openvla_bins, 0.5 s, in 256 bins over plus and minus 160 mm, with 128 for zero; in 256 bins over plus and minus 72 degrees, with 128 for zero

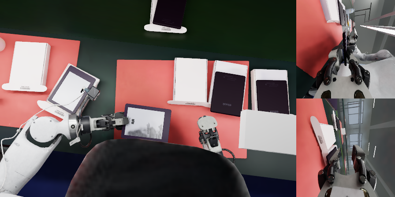R 182 69 868, -26 -95 17, 8 -20 -98, 34. L -76 73 864, 97 -9 21, 20 -7 -98, 9. Camera 1004, 0 -18 -98

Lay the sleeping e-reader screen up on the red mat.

172 137 139 106 134 142 73 133 141 143 124 123 127 0
